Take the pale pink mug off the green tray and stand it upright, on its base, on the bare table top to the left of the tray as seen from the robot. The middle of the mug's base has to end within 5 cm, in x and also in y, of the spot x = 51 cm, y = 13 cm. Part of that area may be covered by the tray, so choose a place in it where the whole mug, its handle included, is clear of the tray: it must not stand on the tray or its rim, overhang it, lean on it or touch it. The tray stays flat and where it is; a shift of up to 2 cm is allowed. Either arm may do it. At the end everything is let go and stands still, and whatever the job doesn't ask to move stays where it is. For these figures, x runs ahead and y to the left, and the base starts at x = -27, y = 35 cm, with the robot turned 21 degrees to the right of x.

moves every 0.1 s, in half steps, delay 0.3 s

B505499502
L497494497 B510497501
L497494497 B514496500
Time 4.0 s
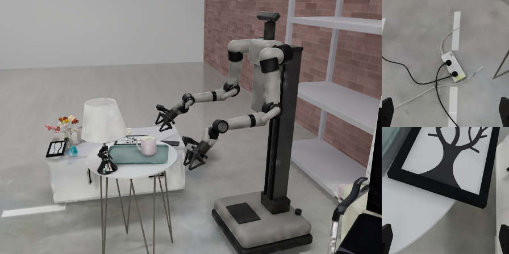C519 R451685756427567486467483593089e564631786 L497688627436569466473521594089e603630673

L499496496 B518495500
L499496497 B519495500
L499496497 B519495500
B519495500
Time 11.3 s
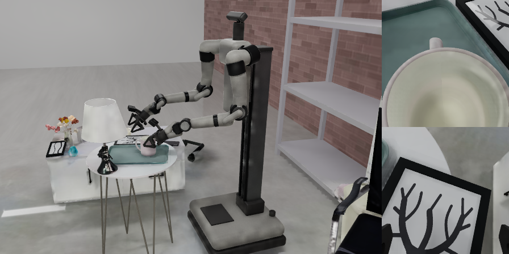C519 R409685753427567486467483593089e523631782 L441688704419550532536499593082e563634680

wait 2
L499478497
L498456493
L493440477
L489438465
L492462474
L492480485
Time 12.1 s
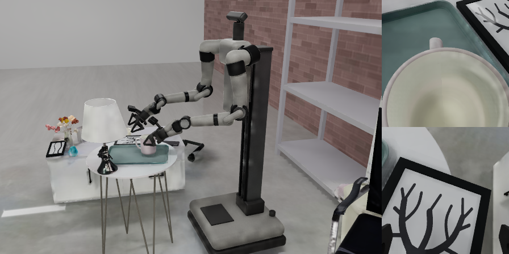C519 R409685753427567486467483593089e523631782 L441683702420551532536498593082e563634679

L498492499
L498492499
L499492497
L498492499
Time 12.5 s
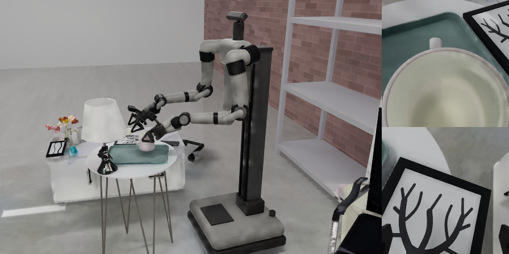C519 R409685753427567486467483593089e523631782 L440679699420551531536499593082e564633677

L498492499
L498494499
L498496499
hold
hold
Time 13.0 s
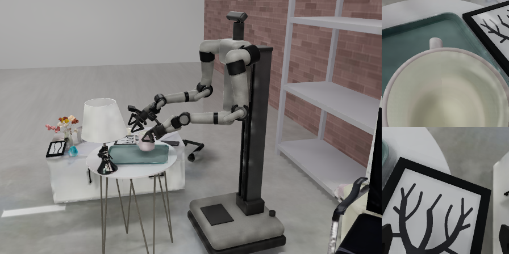C519 R409685753427567486467483593089e523631782 L440678699420550532536499593082e564633677

L492496468502492501490
L485496438502482501490
L476496397500470500490
L473502385498464499490
L471504380500462500490
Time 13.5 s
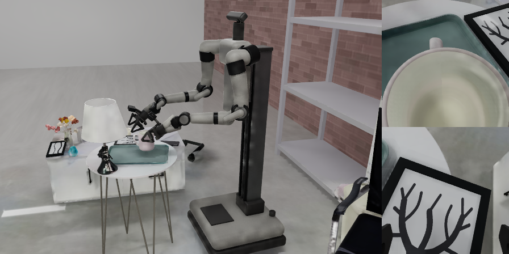C519 R409685753427567486467483593089e523631782 L439678694418550529532498595082e563633677

L471504380500462500490
L472512389500466500490
L470516401499468502490
L478528434499482502490
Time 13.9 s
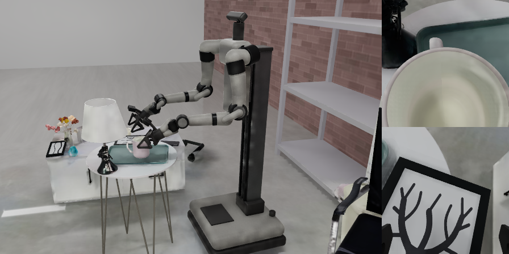C519 R409685753427567486467483593089e523631782 L434679670414551508508499600082e559633677

L486538459500492500490
L493540483
L496534492
L495522503
